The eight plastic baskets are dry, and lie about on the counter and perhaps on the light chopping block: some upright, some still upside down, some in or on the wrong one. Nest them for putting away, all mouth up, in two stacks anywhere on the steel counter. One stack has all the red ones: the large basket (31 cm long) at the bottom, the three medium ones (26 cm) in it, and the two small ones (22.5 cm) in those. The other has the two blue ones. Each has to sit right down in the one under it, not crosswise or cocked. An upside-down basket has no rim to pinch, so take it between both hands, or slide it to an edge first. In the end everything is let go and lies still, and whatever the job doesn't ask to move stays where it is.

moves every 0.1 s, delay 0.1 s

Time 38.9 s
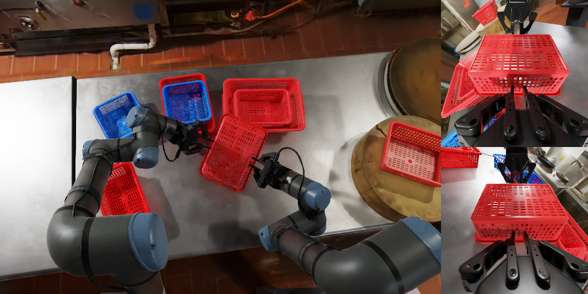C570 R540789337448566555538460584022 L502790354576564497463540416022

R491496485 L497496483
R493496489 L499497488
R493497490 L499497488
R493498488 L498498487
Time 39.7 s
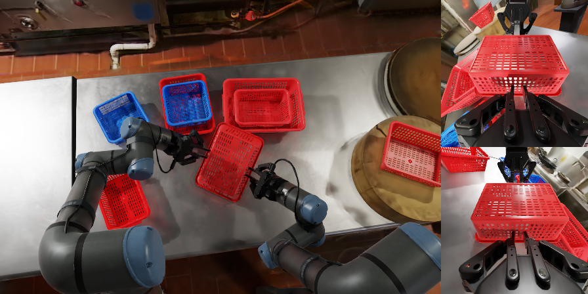C570 R536788327449566555538460584022 L498789344576565497463540416022

R491499486497499503500 L496499485496501500500
R490499485496499504500 L495499483495501500500
R490500484497499503500 L495500483496501501500
R491501486497499503500 L496500485496501501500
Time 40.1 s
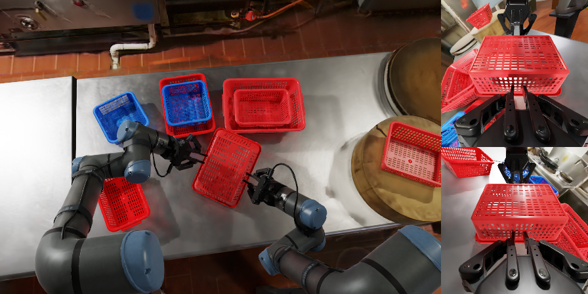C570 R534789322446567552538465585022 L496789339576565493462536415022

R490501487496499504500 L496502486494501501500
R490502487494499506500 L496503486492501501500
R489504486493499507500 L495503485491501502500
R491503488494499506500 L497503487493501502500
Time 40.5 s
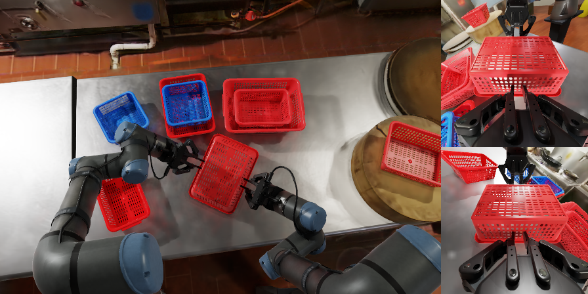C570 R531790317442567547539473588022 L493790335574565487460528413022

R491504489494499506500 L496504488492501502500
R490505488493499506500 L496505487491501502500
R489507487492499507500 L494506486489501502500
R492504490494500505500 L497505490492500501500
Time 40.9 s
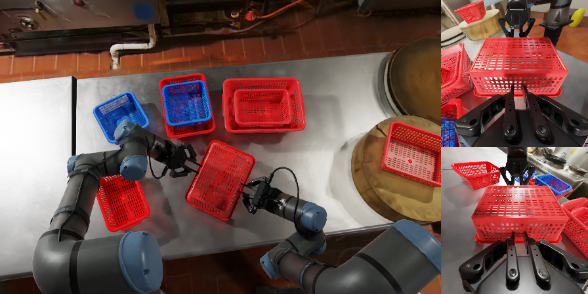C570 R528792313437566541541483590022 L491792330572566479459517411022

R493504491496500505500 L497504491494500501500
R493504491496500504500 L497505491494500501500
R492506490495499505500 L496506489493501501500
R492505491495499504500 L497506490494501501500
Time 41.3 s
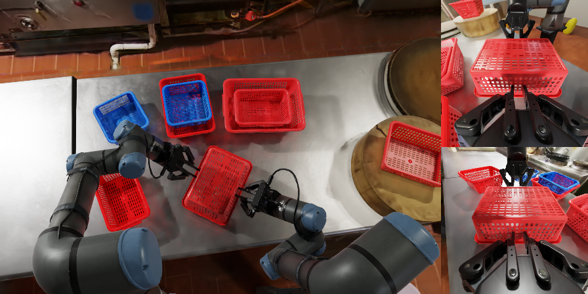C570 R526794310434565537542491591022 L489794327571565474458509410022

R493505492496500504500 L498504491495500501500
R494503494497500503500 L499503493496500501500
R495504495498500502500 L499504494496500500500
R495504496 L500505495
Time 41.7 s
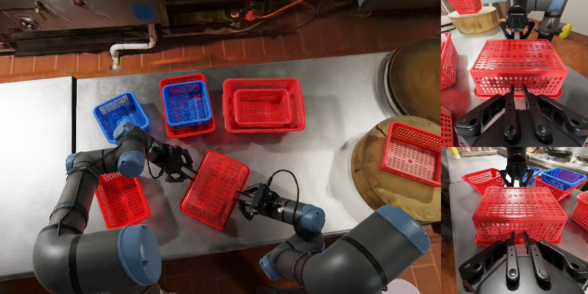C570 R525796308432565534542496591022 L487796325570564470458504409022

R495505496499499502500 L500506495
R496504496 L500505495498500500500
R496503496 L500505495
R498504498499500501500 L500504497
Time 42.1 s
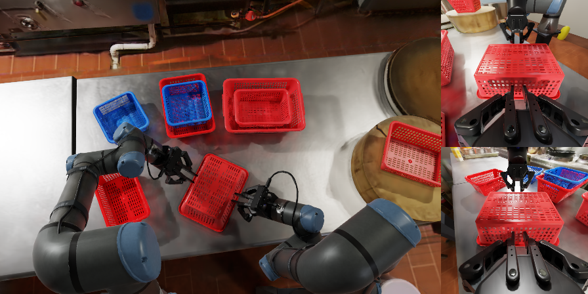C570 R524797306430563533541498591022 L487798323571563469458502409022

R498505498 L500504498499500501500
R497505498 L500503498
R497504498 L500503497
R497504498499500500500 L501503497
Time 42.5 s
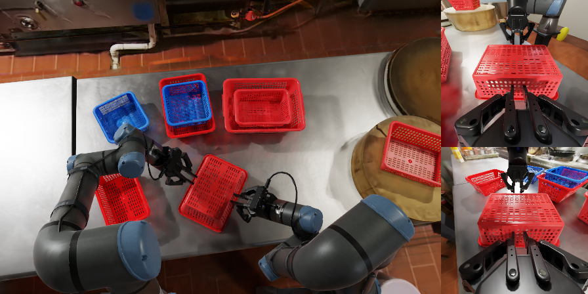C570 R523798306430563533541499591022 L487799323570564468458501409022

R498503498 L502502497
R498503499 L502502497
R498504499 L502503497
R498504499 L502504497
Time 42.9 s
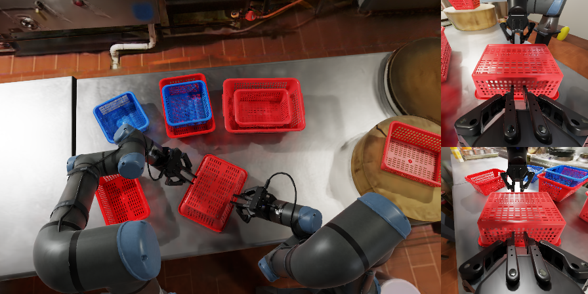C570 R523799306430563533542499591022 L487799323570564469458502409022

R499504499 L502504497
R499504498 L502504496
R499505499 L502504496
R499504498 L502504496
